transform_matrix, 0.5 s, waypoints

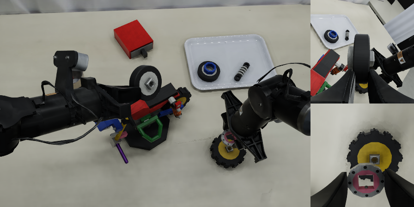R 248 -201 93, 6 2 -100, -95 -32 -7, 42. L 262 37 277, 45 -79 -41, -53 -61 59, 18. Camera -6 20 737, 47 -5 -88, -4 -100 4
right matrix: 0.320 -0.945 0.064 0.248 -0.948 -0.319 0.019 -0.201 0.003 -0.067 -0.998 0.093; gripper: 0.042
left matrix: 0.717 -0.529 0.454 0.262 0.048 -0.612 -0.789 0.037 0.695 0.588 -0.414 0.277; gripper: 0.018

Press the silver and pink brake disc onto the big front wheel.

right matrix: 0.296 -0.955 0.025 0.241 -0.955 -0.297 -0.002 -0.208 0.009 -0.023 -1.000 0.073; gripper: 0.000
left matrix: 0.718 -0.529 0.453 0.262 0.047 -0.612 -0.789 0.037 0.695 0.588 -0.415 0.276; gripper: 0.004
